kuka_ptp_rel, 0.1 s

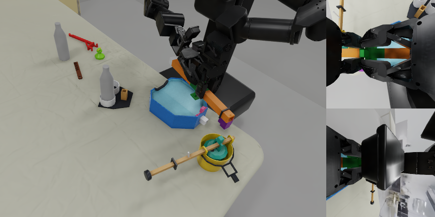R joints -20 -14 62 -113 -15 35 15, 279 264 228, 16 93 -34, 99 -17 0, 36. L joints -95 74 -123 -145 -3 63 -61, 286 301 184, 1 9 -100, -98 17 0, 33. Camera 989 687 865, -52 -46 -72, -75 65 13

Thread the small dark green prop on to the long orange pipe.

R: PTP_REL {A1 0.01, A2 -0.02, A3 -0.08, A4 0.05, A5 -0.06, A6 -0.08, A7 0.05}
R: GRIP(39.1)
L: GRIP(0.0)
